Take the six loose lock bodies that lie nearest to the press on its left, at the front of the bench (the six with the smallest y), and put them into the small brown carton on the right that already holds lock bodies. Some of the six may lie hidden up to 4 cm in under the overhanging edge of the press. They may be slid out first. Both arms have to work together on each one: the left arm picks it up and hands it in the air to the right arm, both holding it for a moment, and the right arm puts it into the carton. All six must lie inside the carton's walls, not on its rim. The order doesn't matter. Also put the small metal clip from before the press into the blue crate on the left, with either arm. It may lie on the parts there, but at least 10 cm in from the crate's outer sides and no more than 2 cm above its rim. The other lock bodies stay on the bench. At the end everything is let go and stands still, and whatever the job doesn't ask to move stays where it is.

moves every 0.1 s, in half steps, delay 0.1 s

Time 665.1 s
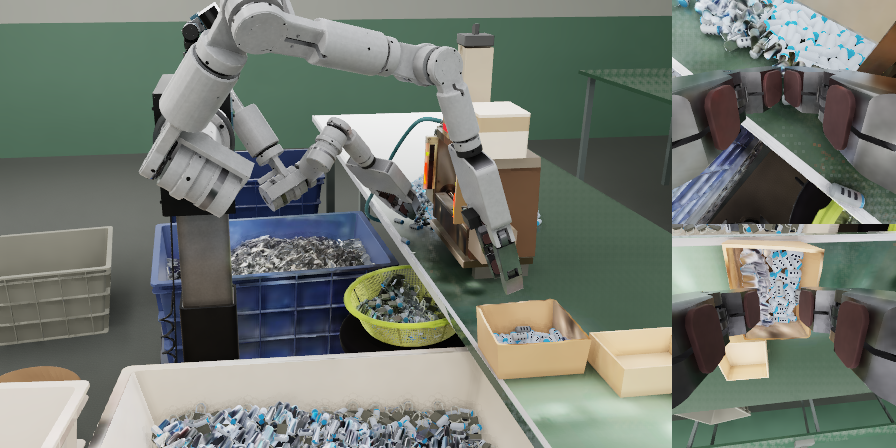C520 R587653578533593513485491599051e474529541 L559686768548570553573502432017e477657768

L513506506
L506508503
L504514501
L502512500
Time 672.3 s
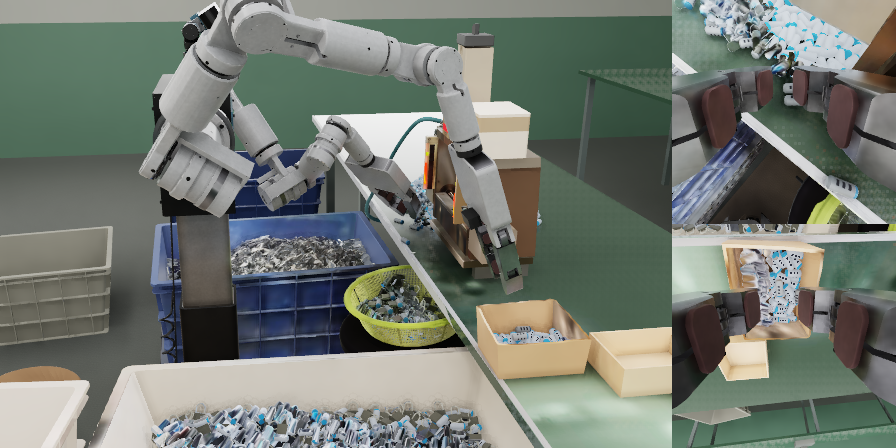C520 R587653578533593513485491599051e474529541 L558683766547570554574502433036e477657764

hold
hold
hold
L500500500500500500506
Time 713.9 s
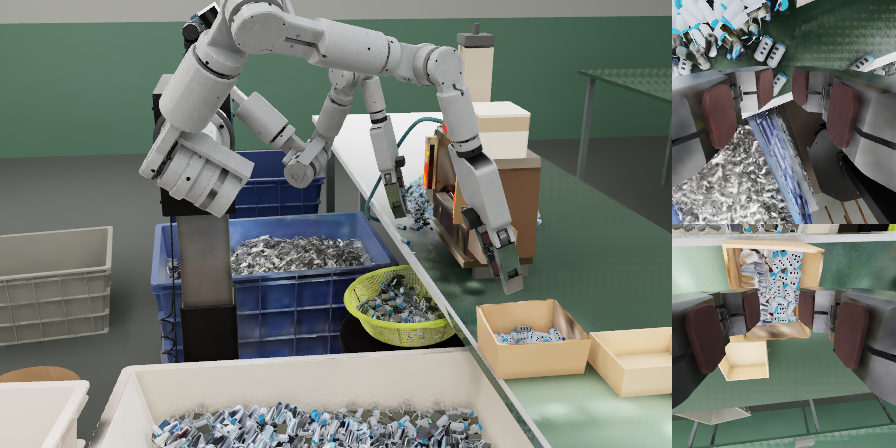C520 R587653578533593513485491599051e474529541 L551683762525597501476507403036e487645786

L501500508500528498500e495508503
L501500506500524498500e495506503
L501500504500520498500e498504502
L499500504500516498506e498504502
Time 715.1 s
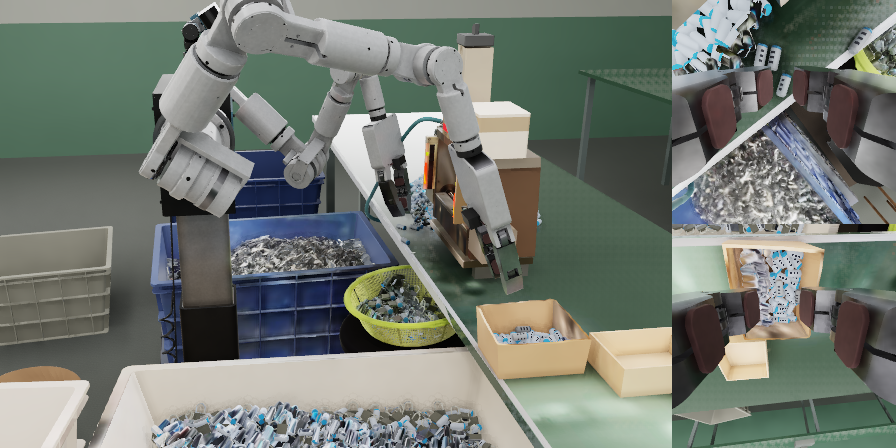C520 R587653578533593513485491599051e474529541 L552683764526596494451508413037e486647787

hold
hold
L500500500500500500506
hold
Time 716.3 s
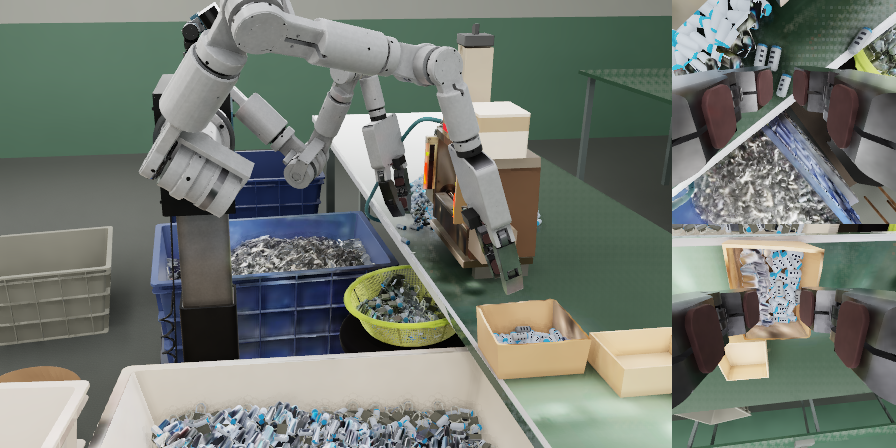C520 R587653578533593513485491599051e474529541 L552683764526596494450508414037e486647787

hold
hold
hold
L500500500500500500506
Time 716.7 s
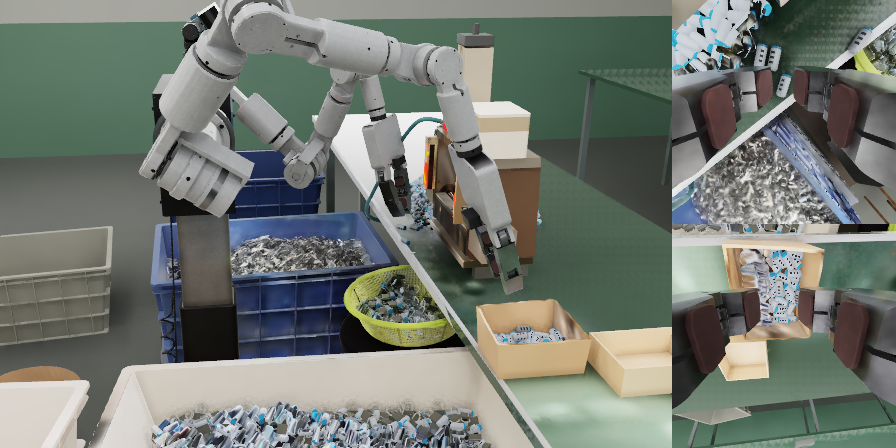C520 R587653578533593513485491599051e474529541 L552683764526596494450508414037e486647787

hold
hold
L500500500500500500506
hold
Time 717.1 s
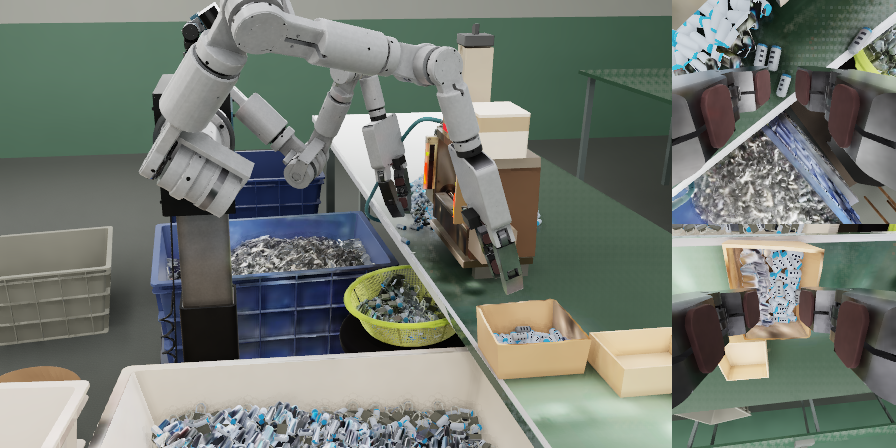C520 R587653578533593513485491599052e474529541 L552683764526596494450508414040e486647787

hold
hold
L500500500500500500508
hold
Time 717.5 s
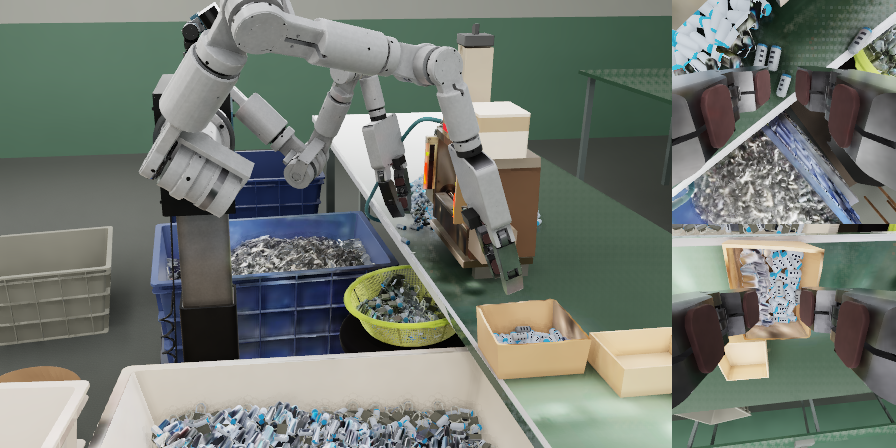C520 R587653578533593513485491599052e474529541 L552683764526596494450508414040e486647787

hold
hold
L500500500500500500507
hold
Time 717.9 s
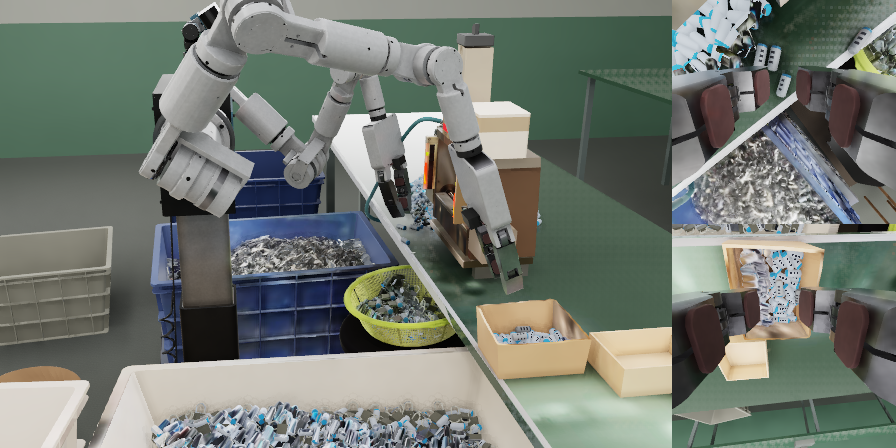C520 R587653578533593513485491599051e474529541 L552683764526596494450508414040e486647787

hold
L500500500500500500505
L500500500500500500507
hold
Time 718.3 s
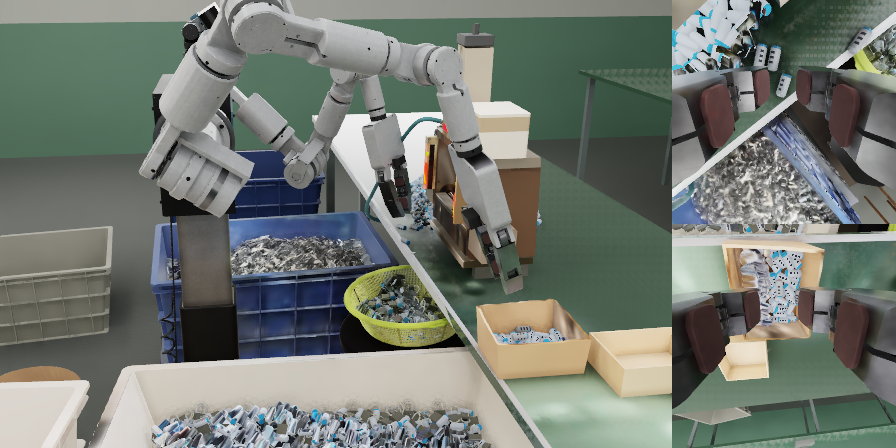C520 R587653578533593513485491599052e474529541 L552683764526596494450508414038e486647787

hold
L500500500500500500507
hold
hold
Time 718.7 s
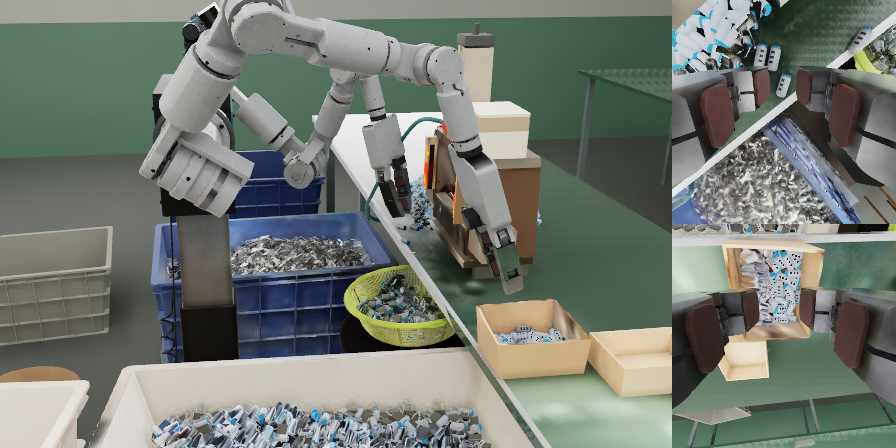C520 R587653578533593513485491599053e474529541 L552683764526596494450508414039e486647787

hold
L500500500500500500506
hold
hold
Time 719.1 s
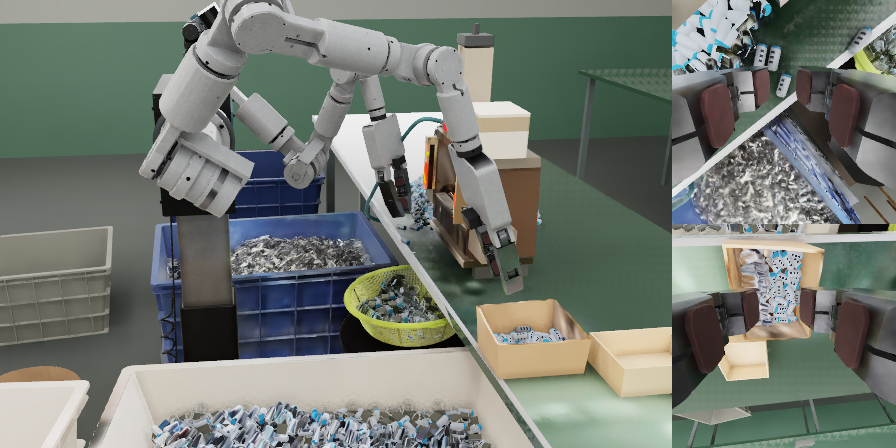C520 R587653578533593513485491599051e474529541 L552683764526596494450508414039e486647787

Le500500500
L501500496500496500507e500498498
L501500492498494502500e502496498
L502500488497492504500e505492497
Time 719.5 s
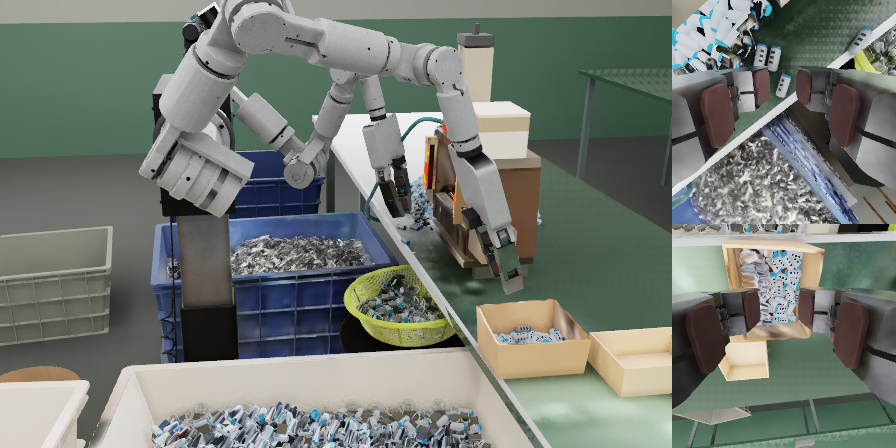C520 R587653578533593513485491599051e474529541 L552683764526596494452507413039e486646787

L502500486497488504500e507490495
L503498482498484502507e507490495
L503500478497482504500e507488495
L503500476497480506500e509484493
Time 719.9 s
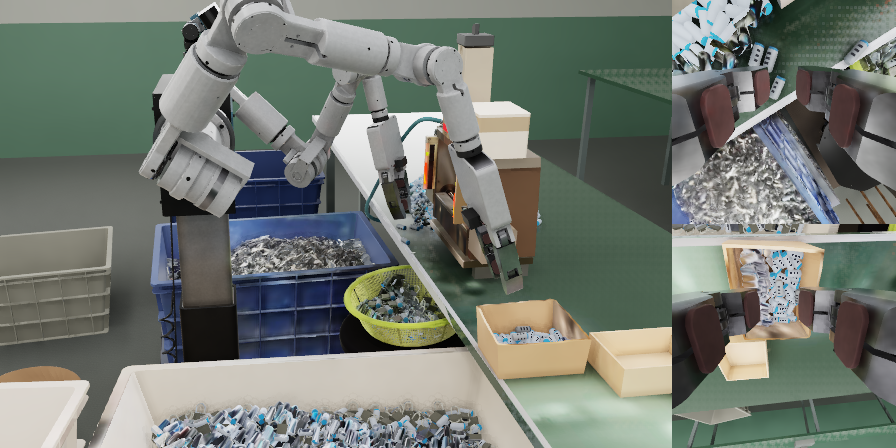C520 R587653578533593513485491599052e474529541 L552683761524597495462504408038e487645786

L503500476497478506500e509482491
L504500472497476506508e509482491
L504500472497472506500e511480492
L502500472499470504500e510480489
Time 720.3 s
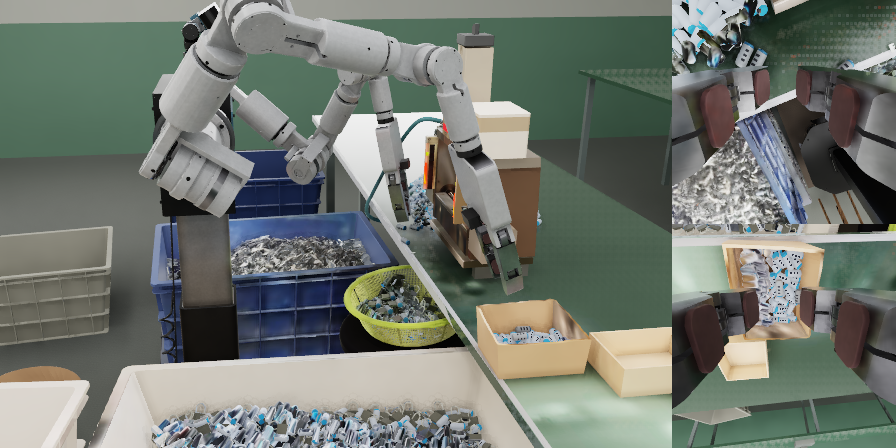C520 R587653578533593513485491599053e474529541 L553683756520598496479501402038e489641785

L502500472499470504500e510478489
L502502472499468506508e512476490
L500502474499464506500e512474488
L500502474499462506500e510474487
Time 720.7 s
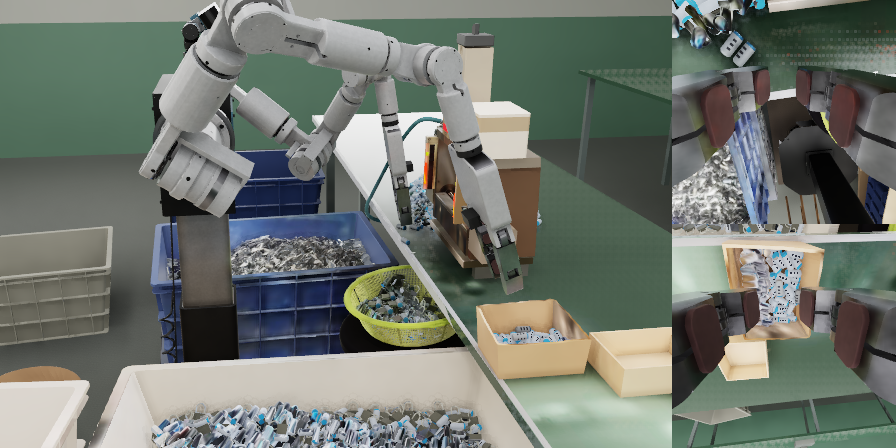C520 R587653578533593513485491599051e474529541 L553684750517599500505499400038e491636782

L500502474499462504500e510474487
L498502475501460504507e510474487
L497504479501460504500e510474487
L499504482502460502500e508474489
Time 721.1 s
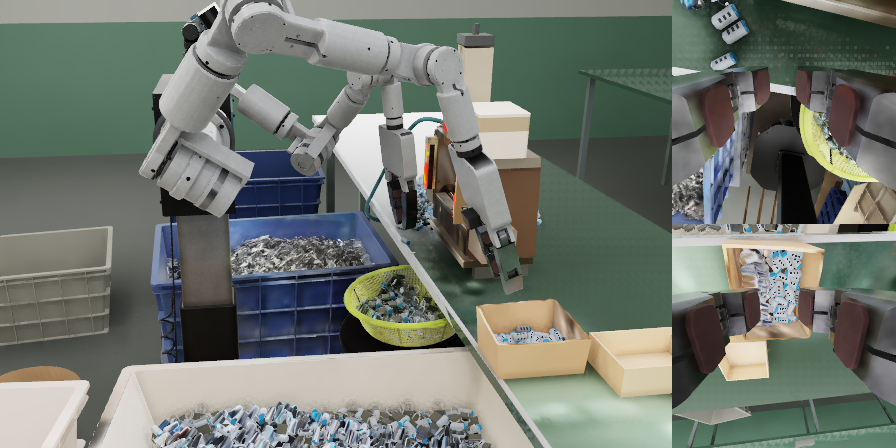C520 R587653578533593513485491599051e474529541 L553685744512599505535500406038e493630780

L496504483502458500500e508474487
L496504485504456501507e508472487
L498504488504456501500e508470485
L497502490504456501500e506470485
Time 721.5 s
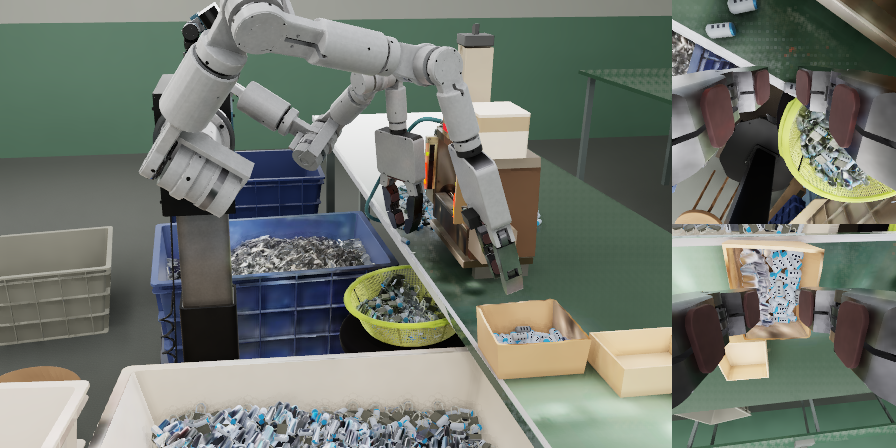C520 R587653578533593513485491599052e474529541 L552686741509599510564502423038e495625777

L497502492504456499500e506472487
L499502494505456497508e506474487
L498502498505458497500e504474486
L498502498505460497500e504474486
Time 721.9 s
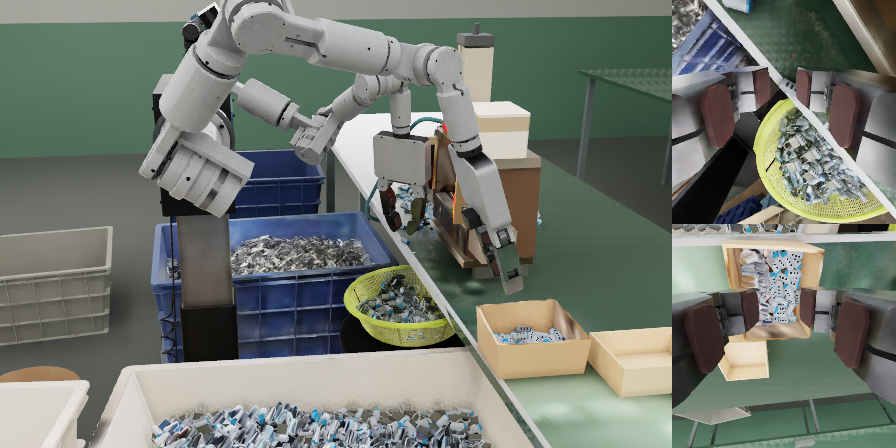C520 R587653578533593513485491599052e474529541 L551687739506599515586503449037e496619774

L498502500507460497500e504474486
L498500502505462495507e502476486
L500500502505464495500e501480490
L500502502505466495500e502478488
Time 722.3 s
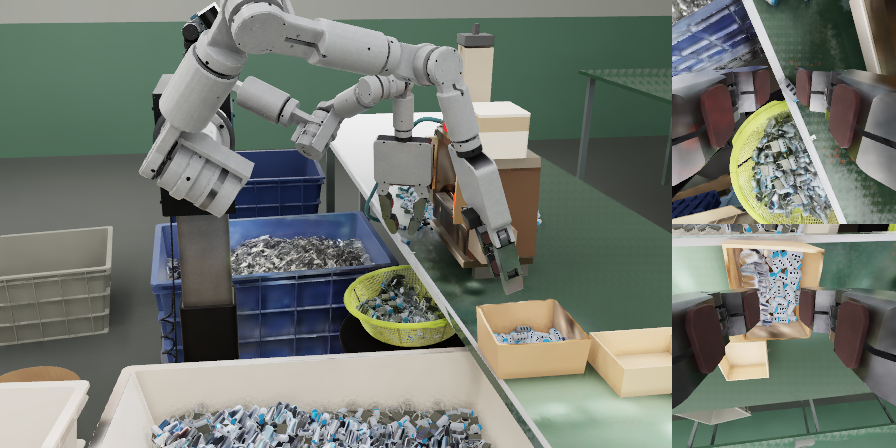C520 R587653578533593513485491599051e474529541 L551687739503598521597501478037e497614771

L499500504505468495500e501480490
L501500504505470495507e501482490
L501498504503474494500e501484492
L499498504503478496500e501488494
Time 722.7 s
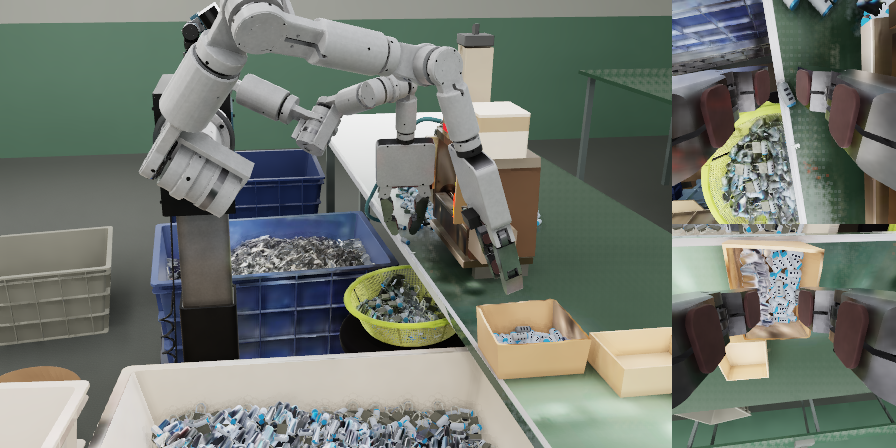C520 R587653578533593513485491599052e474529541 L551687740502597524600497502037e497610769

L499498504503482496500e501488492
L500498502503486496508e501490496
L502500502502490498500e501492496
L502500500500494498500e501496496
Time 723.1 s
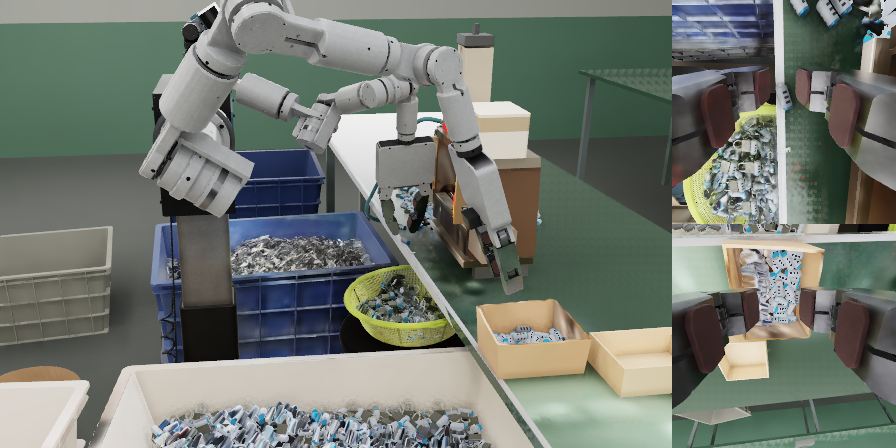C520 R587653578533593513485491599053e474529541 L551687740501596526599495514036e497608769

L500500500500498498505e500500500
L500500500500500500505
hold
hold
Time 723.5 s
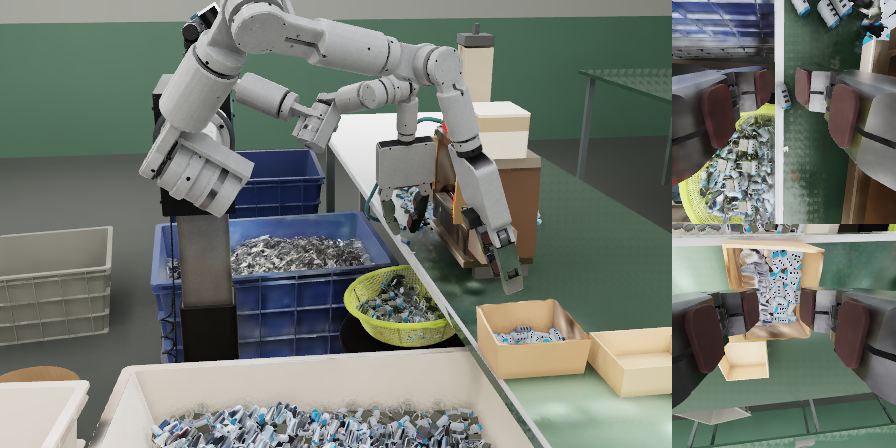C520 R587653578533593513485491599052e474529541 L551687740502596527599494516035e497607768

L500500500500500500506
hold
hold
hold
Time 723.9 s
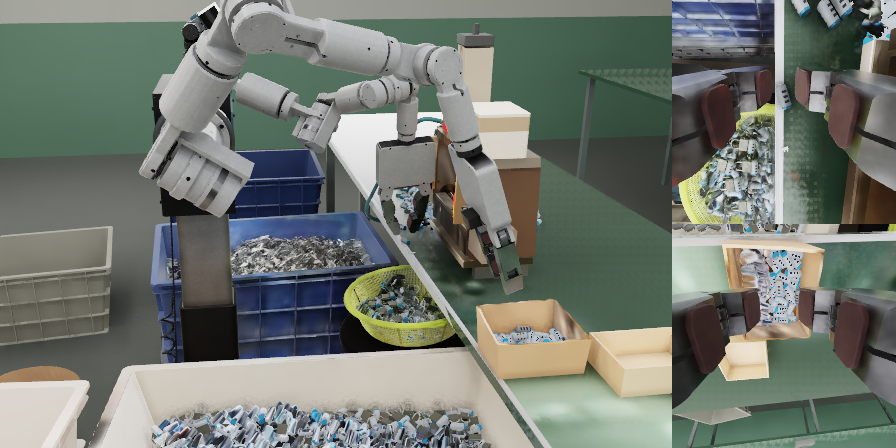C520 R587653578533593513485491599051e474529541 L551687740502596527599494516034e497607768

L500500500500500500509
hold
hold
hold
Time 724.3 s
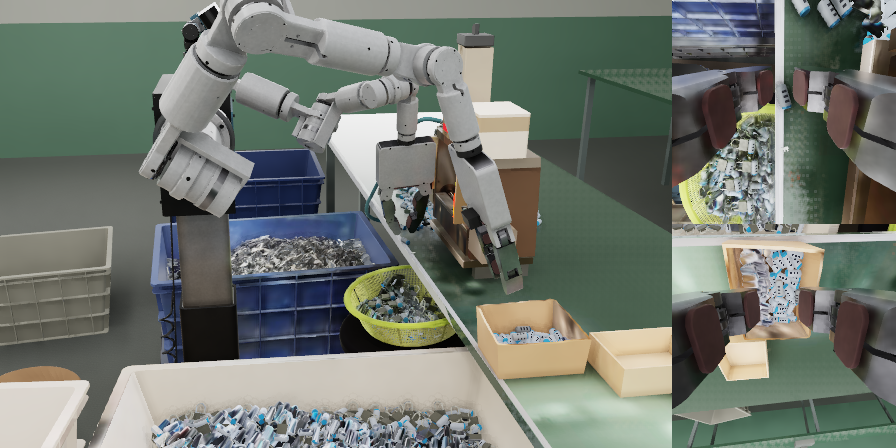C520 R587653578533593513485491599052e474529541 L551687740502596527599494516033e497607768

L500500500500500500506
hold
hold
hold
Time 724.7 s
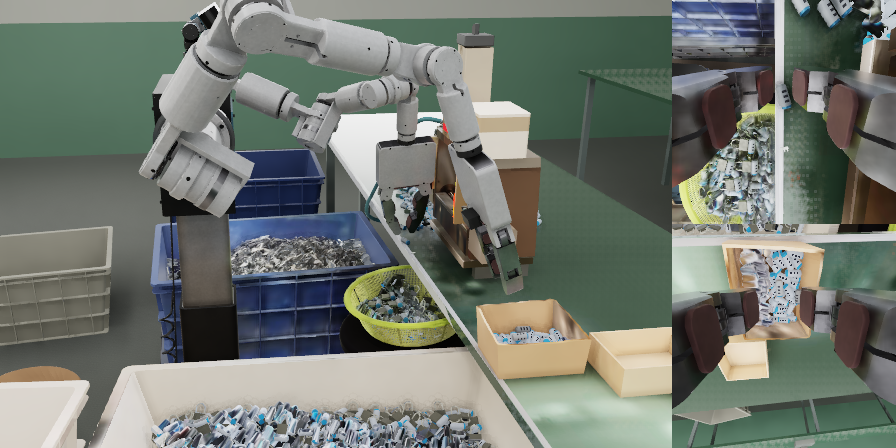C520 R587653578533593513485491599052e474529541 L551687740502596527599494516034e497607768

hold
hold
hold
L500500500500500500505
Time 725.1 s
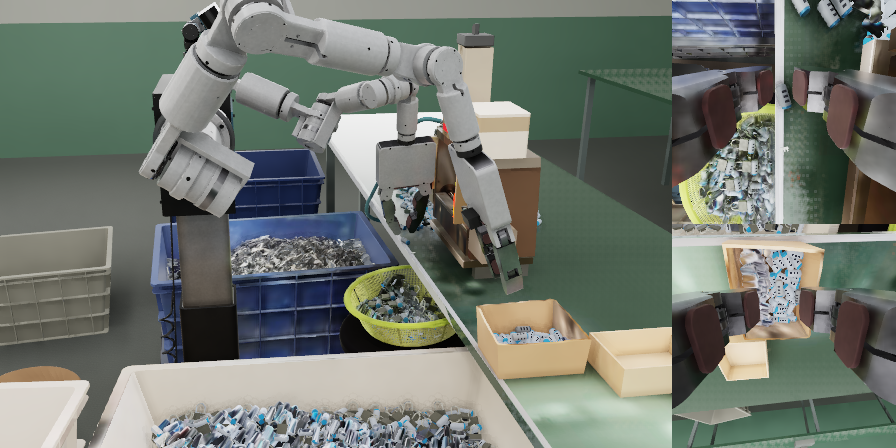C520 R587653578533593513485491599051e474529541 L551687740502596527599494516034e497607768

L500500500500500500505
hold
hold
L500500500500500500506
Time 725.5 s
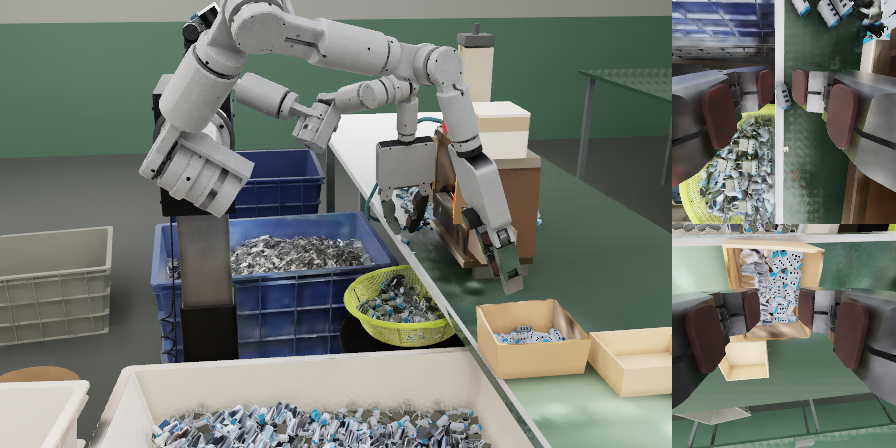C520 R587653578533593513485491599051e474529541 L551687740502596527599494516034e497607768

hold
hold
hold
L500500500500500500506
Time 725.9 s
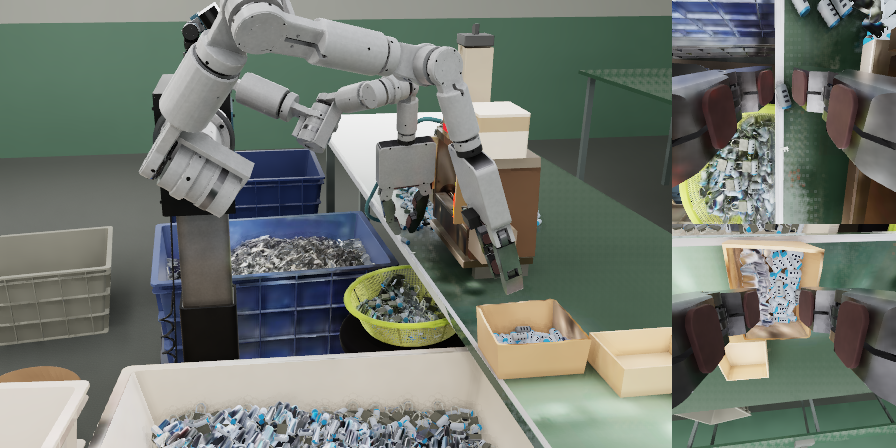C520 R587653578533593513485491599052e474529541 L551687740502596527599494516034e497607768

hold
hold
hold
L500500500500500500507
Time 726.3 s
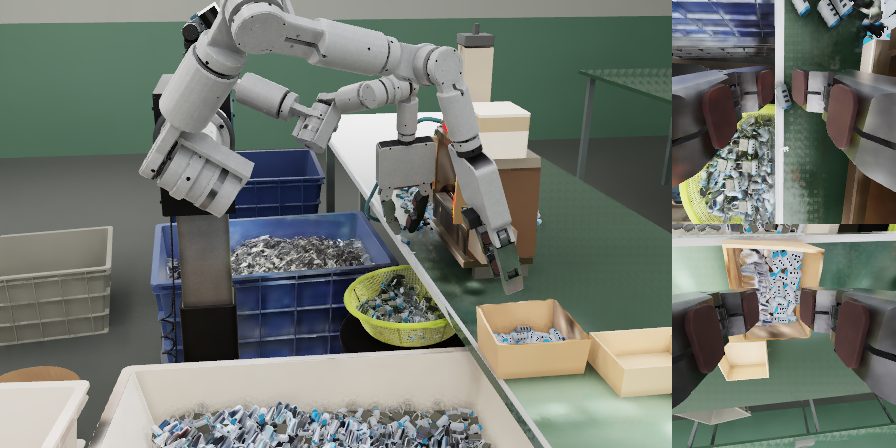C520 R587653578533593513485491599052e474529541 L551687740502596527599494516035e497607768

hold
hold
L500512500500500500510
L502524498500500500517
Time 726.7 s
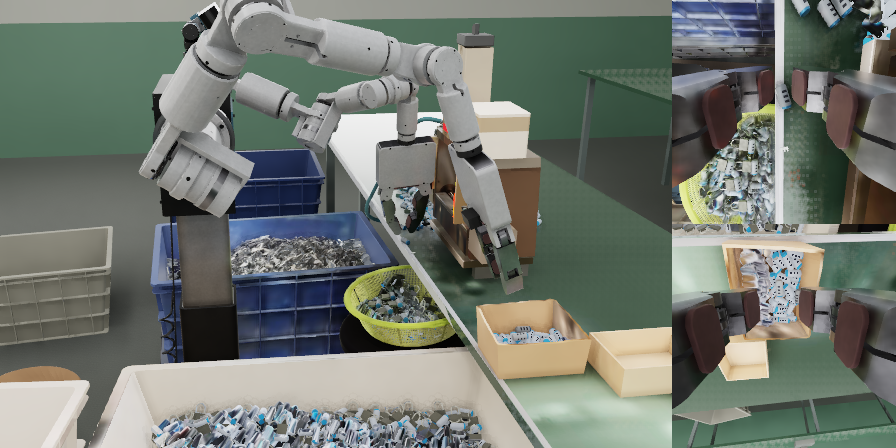C520 R587653578533593513485491599051e474529541 L551687740502596526599494516038e497608768

L500518498e492532483
L500514500500500500506e491536478
L497520493
L500518498
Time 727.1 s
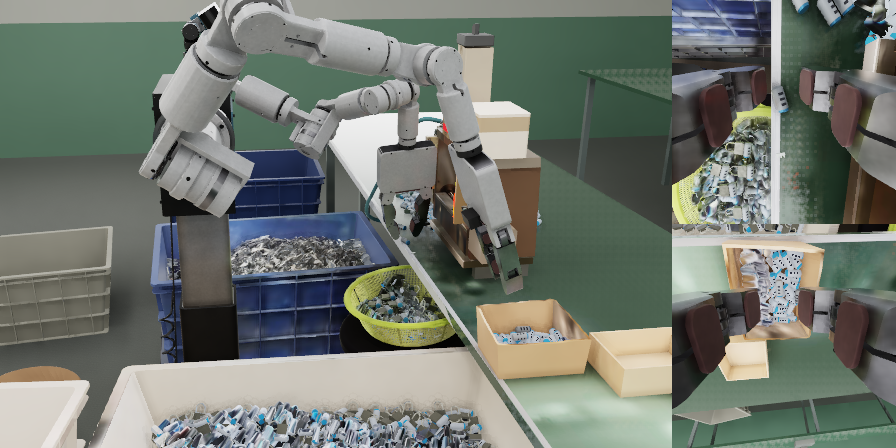C520 R587653578533593513485491599052e474529541 L552691741502596527598493517047e496612766

L500512500
L498508500500500500494e492520483
L500506500e492518483
L499504496
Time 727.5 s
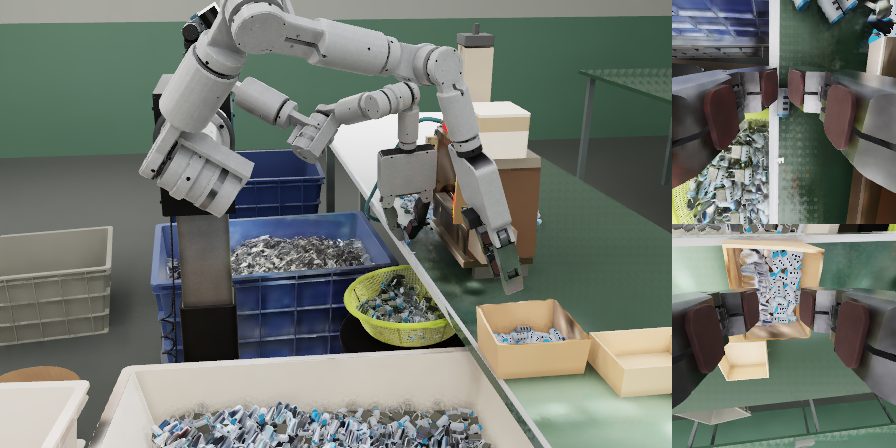C520 R587653578533593513485491599053e474529541 L552693741502596527598493517031e496615765

L498502500500500500491
L500502500500500500482
L500502500500500500493
L500502500
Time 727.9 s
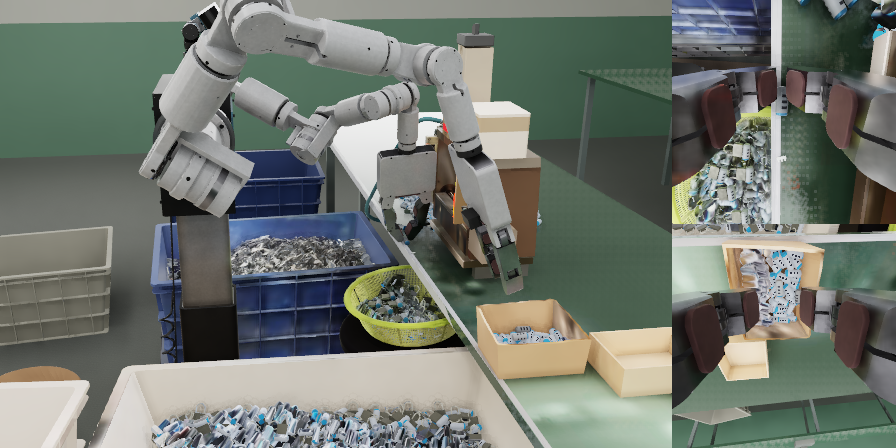C520 R587653578533593513485491599052e474529541 L552693740502596527598493516016e495617764

L500504500500500500505
L500504500
L500504500
L500506500500500500505
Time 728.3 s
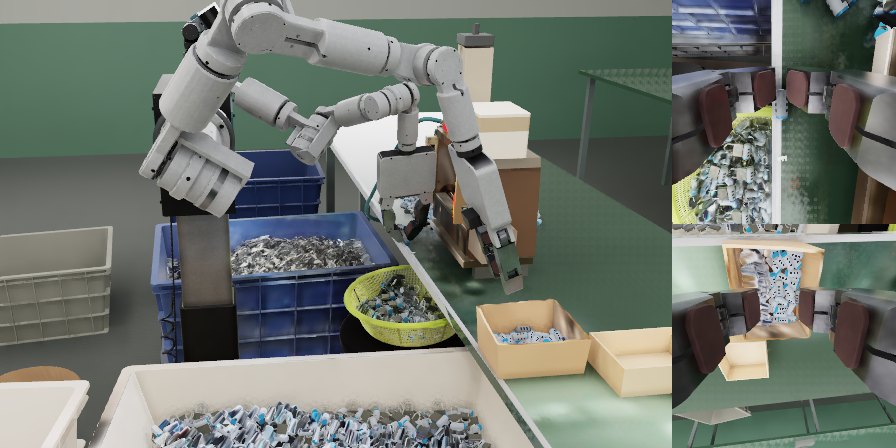C520 R587653578533593513485491599051e474529541 L552694740502596527598493516018e495617764

L500508500
L500506500
L500506500
L500504500
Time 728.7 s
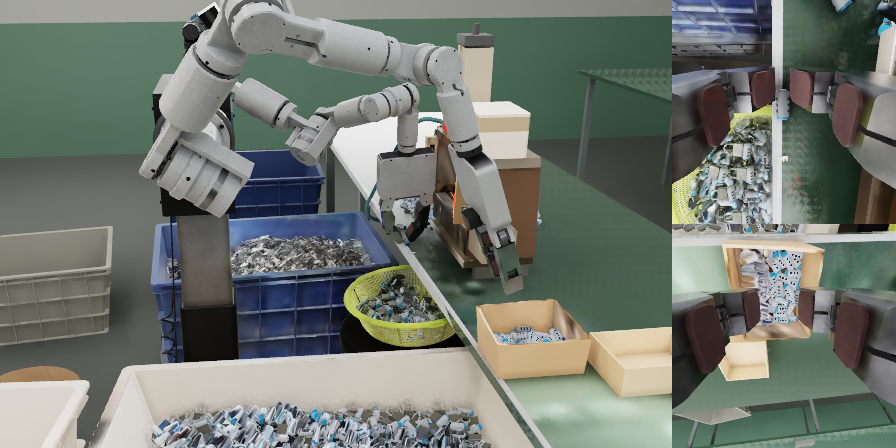C520 R587653578533593513485491599052e474529541 L552695740502596526598493516017e495617764

hold
hold
hold
L500496500
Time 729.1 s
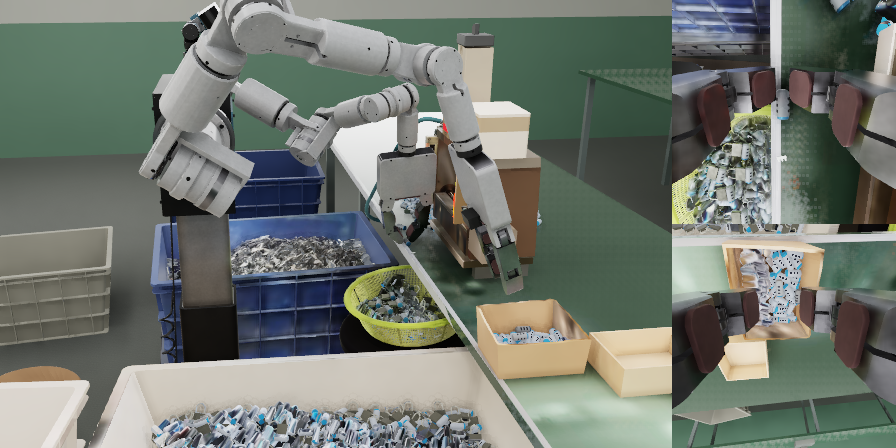C520 R587653578533593513485491599053e474529541 L552695740503596526598493516017e495618764

L500488500
L498478500
L498474500
L500472500
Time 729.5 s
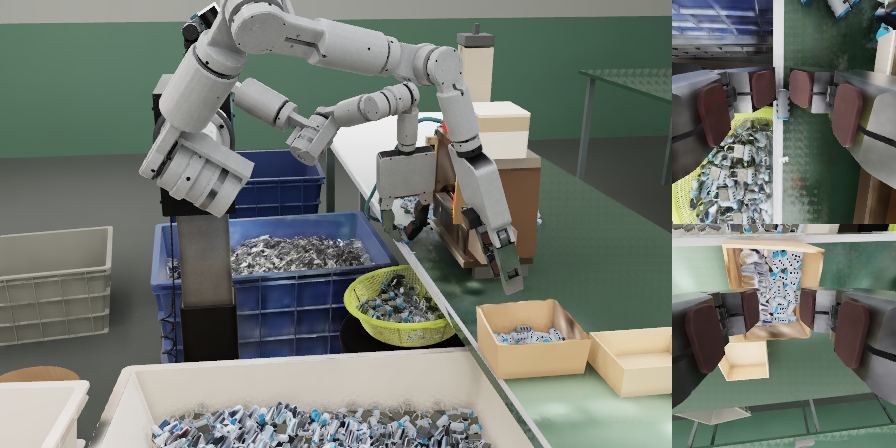C520 R587653578533593513485491599051e474529541 L551693740502596527598494516017e495617764

L498472500
L498472500
L500470500
L500478500
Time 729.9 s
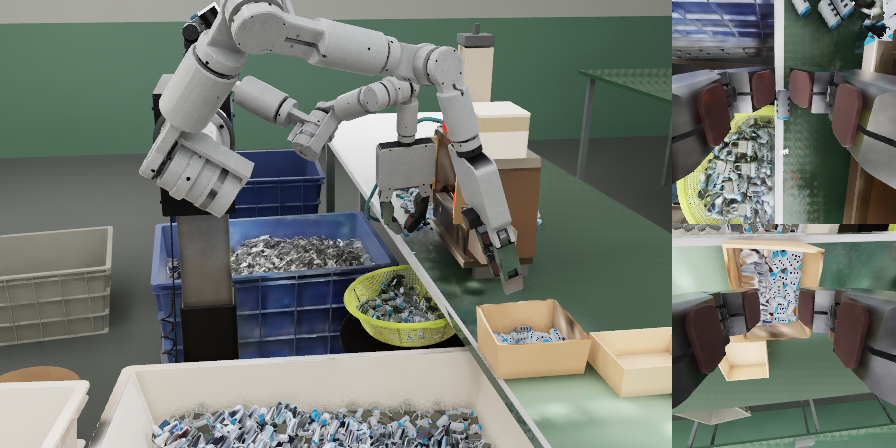C520 R587653578533593513485491599051e474529541 L551687740502596527599494516017e496613764

L500490500
hold
hold
hold
